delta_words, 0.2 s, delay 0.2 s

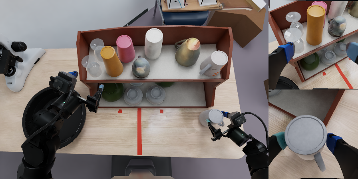R 324 751 83, -39 61 69, 88 1 48, 70. L -177 484 177, 38 49 78, 90 0 -43, 90. Camera 850, -5 96 28, 100 6 0

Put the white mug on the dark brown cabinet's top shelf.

R right 2 up 5 away 2 tipaway 1 close 41 L right 0 close 1
